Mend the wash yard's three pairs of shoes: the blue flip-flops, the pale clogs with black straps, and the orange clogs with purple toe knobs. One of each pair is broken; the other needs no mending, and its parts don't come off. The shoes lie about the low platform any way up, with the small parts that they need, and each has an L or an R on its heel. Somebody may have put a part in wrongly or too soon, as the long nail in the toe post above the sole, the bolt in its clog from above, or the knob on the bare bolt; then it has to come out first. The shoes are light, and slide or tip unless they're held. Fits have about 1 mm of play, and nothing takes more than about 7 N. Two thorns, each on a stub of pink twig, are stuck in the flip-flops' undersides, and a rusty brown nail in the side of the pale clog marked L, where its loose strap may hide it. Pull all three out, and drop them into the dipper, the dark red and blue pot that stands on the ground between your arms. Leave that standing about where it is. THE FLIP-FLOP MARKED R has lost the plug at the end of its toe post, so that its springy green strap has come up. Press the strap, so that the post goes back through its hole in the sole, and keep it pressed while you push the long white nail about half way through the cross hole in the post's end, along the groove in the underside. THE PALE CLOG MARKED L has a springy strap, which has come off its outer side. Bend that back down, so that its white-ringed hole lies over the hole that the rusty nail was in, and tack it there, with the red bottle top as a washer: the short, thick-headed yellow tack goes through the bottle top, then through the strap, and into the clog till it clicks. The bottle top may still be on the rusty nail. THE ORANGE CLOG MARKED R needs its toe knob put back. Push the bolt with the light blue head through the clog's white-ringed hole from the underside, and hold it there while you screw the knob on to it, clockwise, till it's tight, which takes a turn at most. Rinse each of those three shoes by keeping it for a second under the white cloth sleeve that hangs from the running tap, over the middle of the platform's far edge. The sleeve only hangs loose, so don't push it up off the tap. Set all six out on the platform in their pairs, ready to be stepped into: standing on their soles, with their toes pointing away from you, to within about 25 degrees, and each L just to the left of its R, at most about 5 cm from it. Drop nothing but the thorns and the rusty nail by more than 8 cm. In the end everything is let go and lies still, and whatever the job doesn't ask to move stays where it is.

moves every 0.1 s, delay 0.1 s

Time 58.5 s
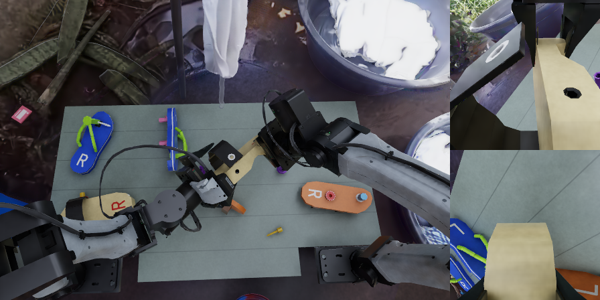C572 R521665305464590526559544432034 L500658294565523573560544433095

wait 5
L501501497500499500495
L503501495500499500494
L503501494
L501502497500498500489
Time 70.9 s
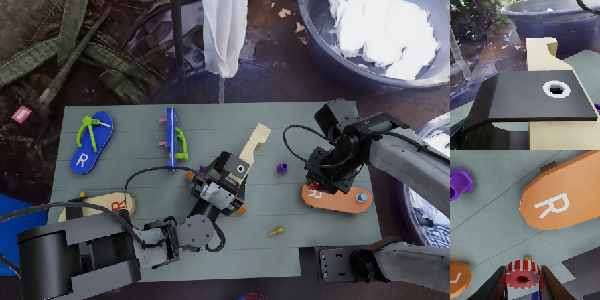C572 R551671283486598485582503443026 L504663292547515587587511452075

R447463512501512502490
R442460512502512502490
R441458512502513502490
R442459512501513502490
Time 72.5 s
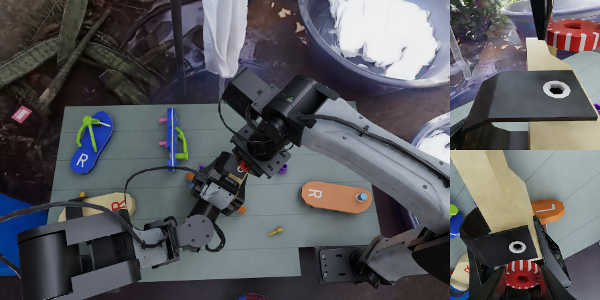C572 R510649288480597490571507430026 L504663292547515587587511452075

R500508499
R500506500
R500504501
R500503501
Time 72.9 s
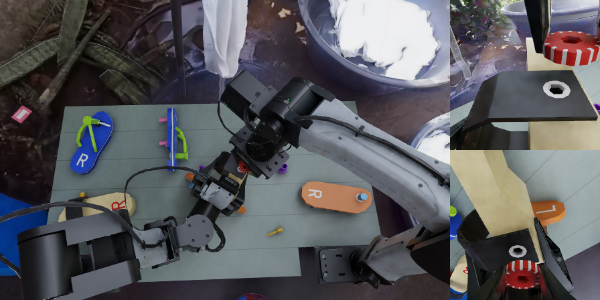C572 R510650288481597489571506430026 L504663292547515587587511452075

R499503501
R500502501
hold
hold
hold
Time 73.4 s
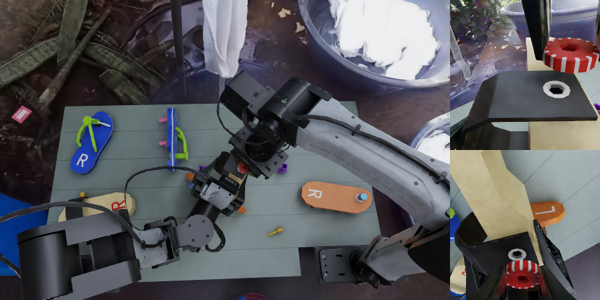C572 R510651288481598488571505430026 L504663292547515587587511452075

R497501500500500501490
R495503500500500503490
R495506499
R498508497500500501490
R498508497
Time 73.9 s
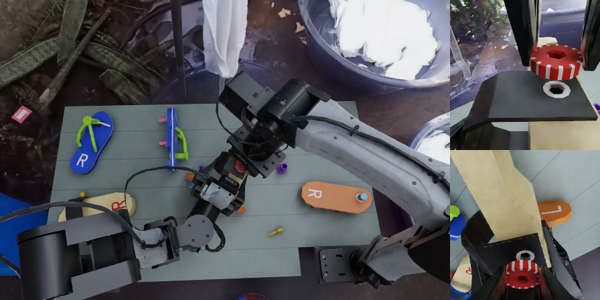C572 R509653288479597490571508430026 L504663292547515587587511452075

R499506498
R501505498
R501506498
R501505498
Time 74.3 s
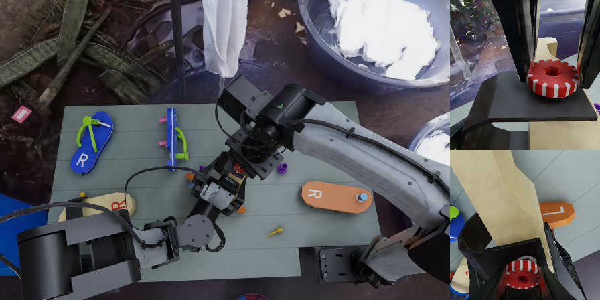C572 R508654288478597490571508430026 L504663292547515587587511452075

R501503499
R501502499
R501502499
R501502499
R501502499
R501501499
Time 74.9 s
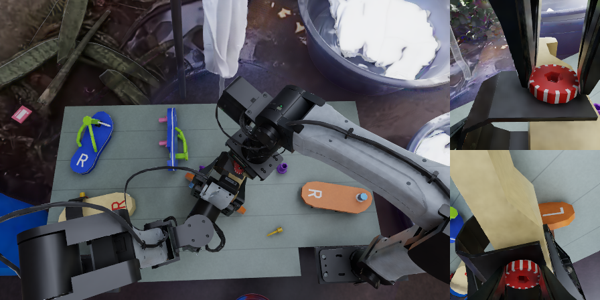C572 R508655288479597490571508430026 L504663292547515587587511452075

hold
hold
R501500499500500501490
hold
hold
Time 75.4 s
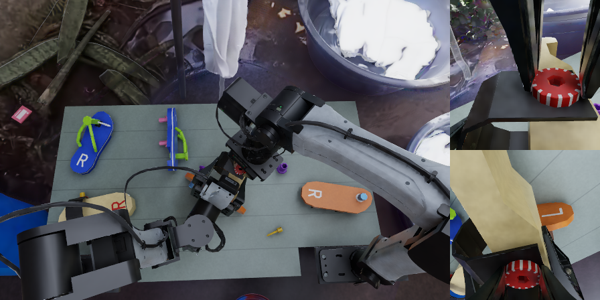C572 R508656288479597489571508430026 L504664292547515587587511452075

R501498500
R501498500
R501498500
R501497500
R501497500
R501497501
R501497501
R500497501
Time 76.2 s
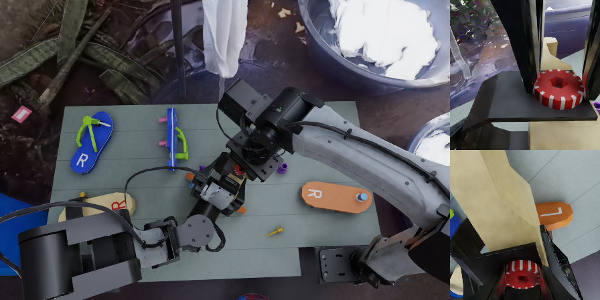C572 R509656287478597489571508430026 L504664292547515587587511452075

R500497502
R500497502
R500497502
R499498501
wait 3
R500499501500500500527
R499499501500500500527
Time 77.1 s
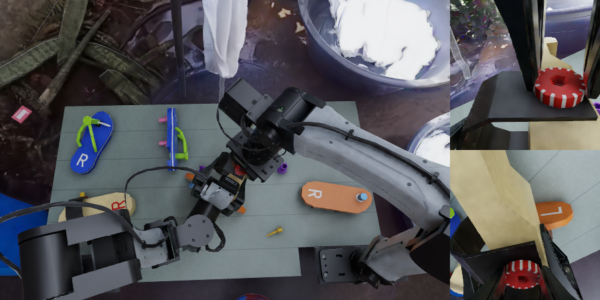C572 R508655287478597489571508430030 L504664292547515587587511452075

R499499501500500500521
hold
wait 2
R497495502501500501500
R495492504502500502500
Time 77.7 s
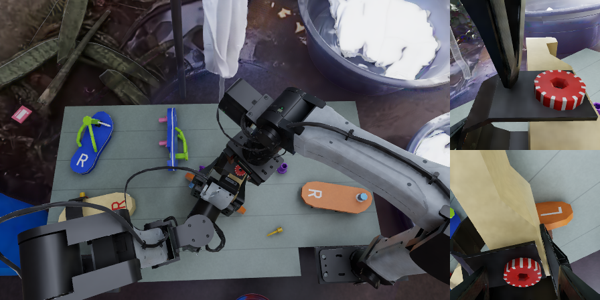C572 R508655287478597489571508430051 L504664292547515587587511452075

R495483505503498503500
R495476505503496503500
R499471505504492503500
R502470505504488504500
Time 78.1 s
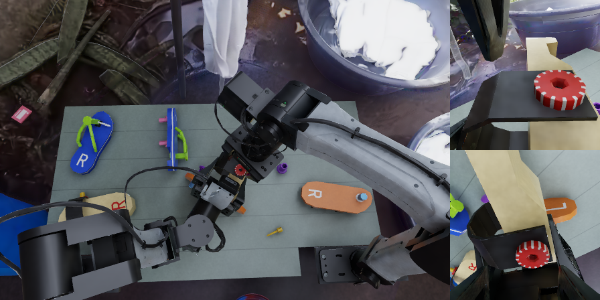C572 R507649289476597491572511432051 L504664292547515587587511452075

R509484499504482503500
R513496496504477502500
R514502494504473502500
R514506494504472502500
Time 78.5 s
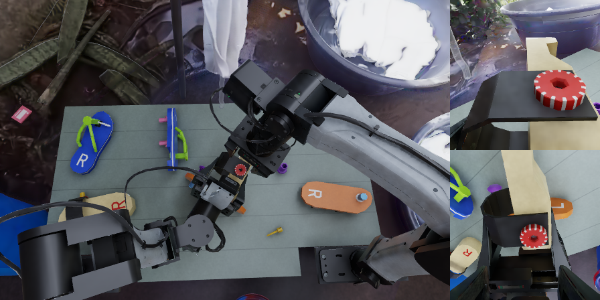C572 R509644288475596491583517447051 L504664292547515587587511452075

R515508494505471503495
R515507492505471504495
R515506492505471504500
R513506493506471505500
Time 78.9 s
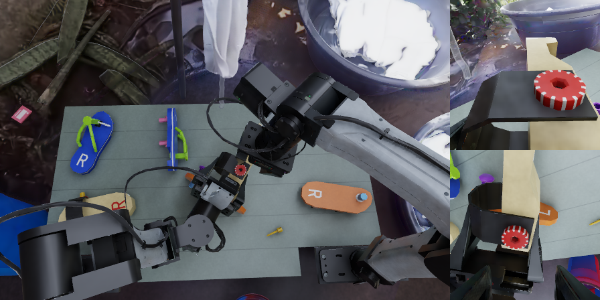C572 R514645287475596489594521472047 L504664292547515587587511452075

R513508493506470505500
R513509493506470505500
R513510493506470505495
R513511492506471505495
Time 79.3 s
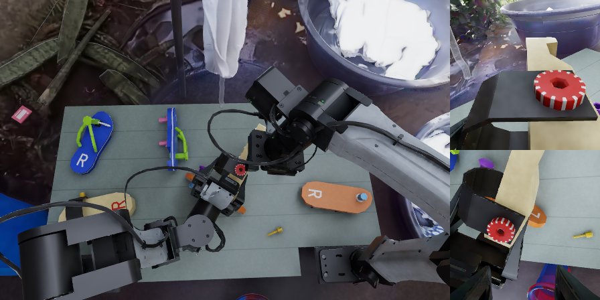C572 R517646285473596488596527500045 L504664292547515587587511452075

R513511491506471505500
R513512491506471505500
R513513491507471506500
R513514490507471506500
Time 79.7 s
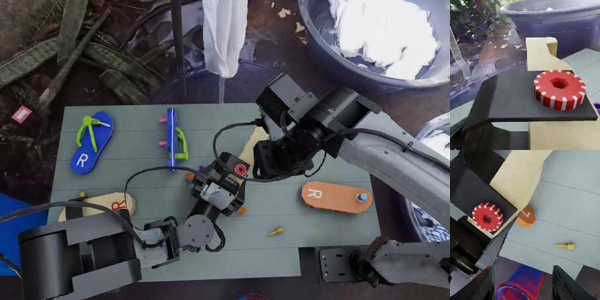C572 R521649283472595488591531527043 L504664292547515587587511452075

R513514489506471505495
R513515489506470505495
R513517489507471506500
R513518488507471506500
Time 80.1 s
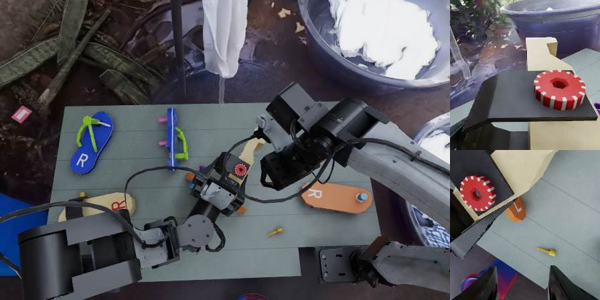C572 R525652281470595487578532553038 L504664292547515587587511452075

R513518487507471506500
R513519487506471506500
R513521486506471506495
R513522486507471506495
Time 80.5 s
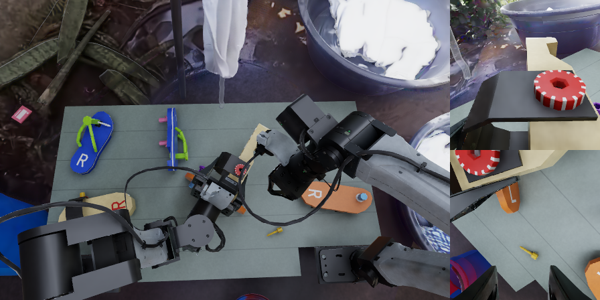C572 R528657278468594487560531574036 L504664292547515587587511452075

R513522485507471506500
R513522485507471506500
R513523484507471507500
R513525483507471507500
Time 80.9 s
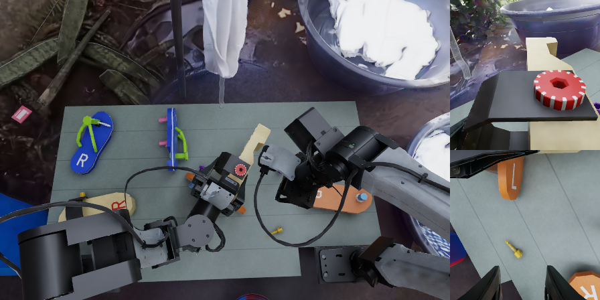C572 R532663275467593487536525590034 L504664292547515587587511452075

R513525482507471507500
R513526482507472506500
R513526482507472506500
R513527481507472506500
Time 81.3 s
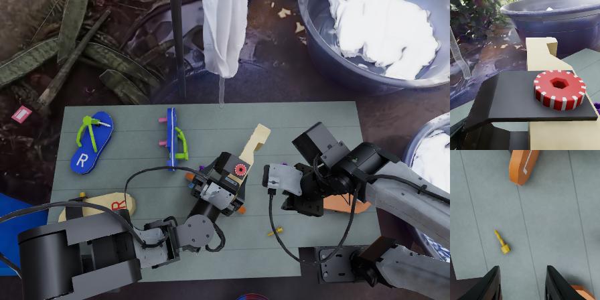C572 R536671271465593487509518598034 L504664292547515587587511452075

R513527481507472507500
R513527480507472507500
R513527479506472507500
R513528478506473506500
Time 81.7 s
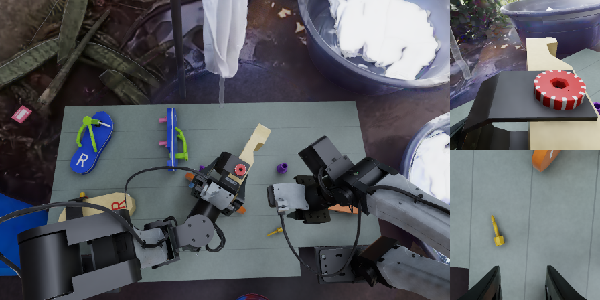C572 R539678268463592486482508598034 L504664292547515587587511452075

R509520482504480505500
R507518482501485503500
R505517484499489502500
R506519482497491501500
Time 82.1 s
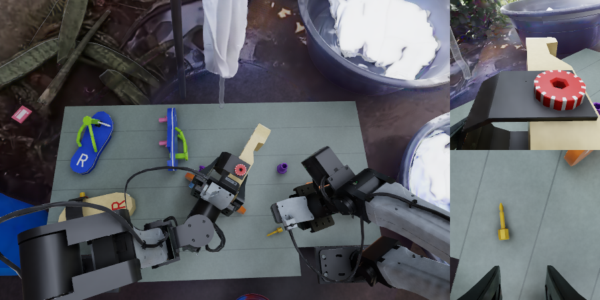C572 R541683265462591486466500594034 L504664292547515587587511452075

R506520481496492500500
R506519481495494499500
R506515483495495499500
R504514484496496500500
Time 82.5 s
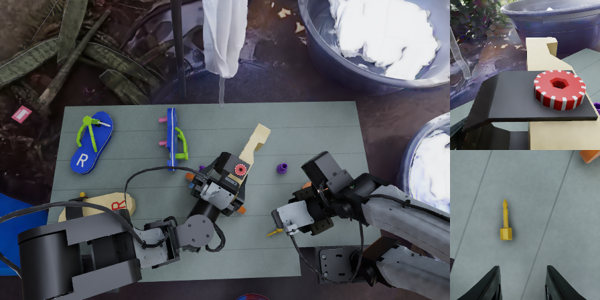C572 R542687264462591485462500593034 L504664292547515587587511452075

R502514485497497501500
R501515484496497500500
R501515483496497500500
R502513484495498499500
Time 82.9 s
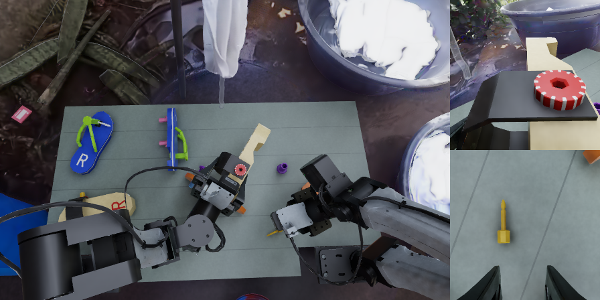C572 R540689264460591487460495592034 L504664292547515587587511452075

R504511484494499499500
R504509485494499499500
R504508485494500499500
R504508486494500499500
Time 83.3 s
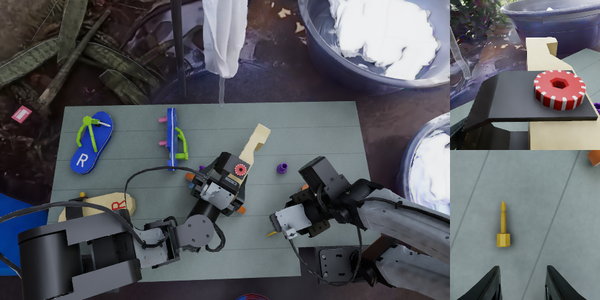C572 R540690263460591487459495591034 L504664292547515587587511452075

R504508486494500499500
R503506488495499499500
R501503493
R500501497
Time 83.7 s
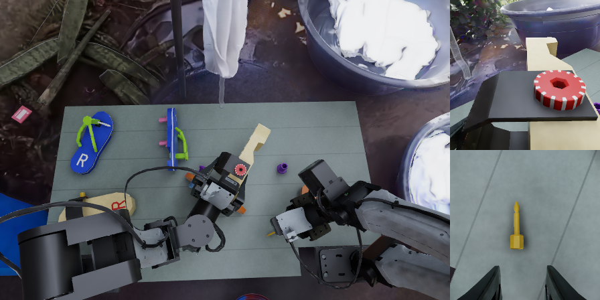C572 R541692260461590483459500591034 L504664292547515587587511452075

hold
hold
hold
R500508497500501499500
R499513495499502498500
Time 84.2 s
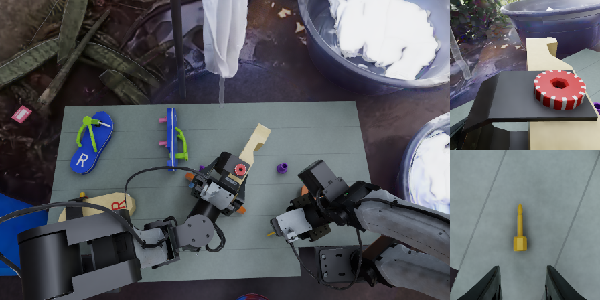C572 R541692260460590483459499591034 L504664292547515587587511452075

R501513494498503497500
R500511496499502497500
R499510498
R499510499
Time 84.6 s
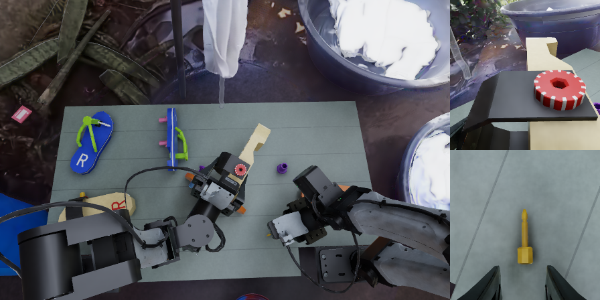C572 R539696258460590481459501591034 L504664292547515587587511452075

R500509499
R500508500501500498500
R500508501
R499508502502500499500
